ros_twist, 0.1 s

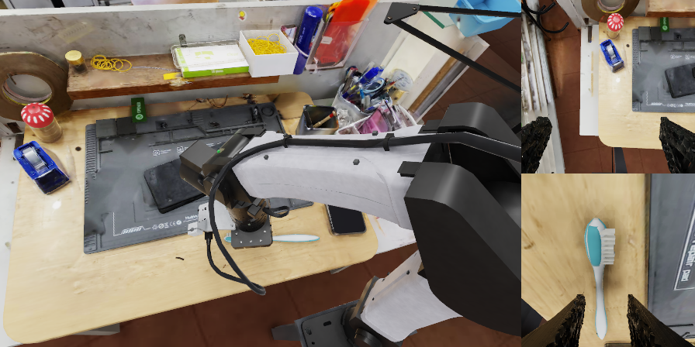R 206 -108 28, -6 -23 -97, 97 -23 0, 38. L 274 285 327, 50 2 -87, -1 -100 -2, 94. Camera 53 2 565, 45 -25 -86, -27 -95 13

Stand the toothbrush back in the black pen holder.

right_twist: {linear: {x: -0.008, y: -0.007, z: -0.031}, angular: {x: 0.00, y: 0.04, z: 0.01}}
right_gripper: {position: 0.038}
left_twist: {linear: {x: 0.000, y: 0.000, z: 0.000}, angular: {x: 0.00, y: 0.00, z: 0.00}}
left_gripper: {position: 0.094}
